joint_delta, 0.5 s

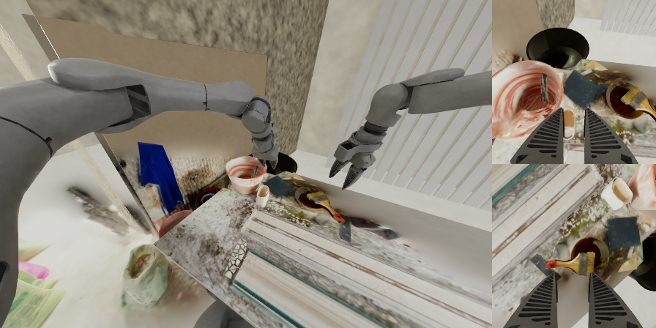R joints 101 -65 -158 -107 17 -7 66, 510 -370 256, 17 0 -99, 93 34 16, 60. L joints -56 21 104 -89 -148 33 50, 624 -91 258, 47 -25 -85, -41 -91 4, 39. Base. Camera 45 26 638, 84 -1 -54, 0 -100 1

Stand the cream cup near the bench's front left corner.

R500500500500500500500499 L609405569597531461482502 B500500500
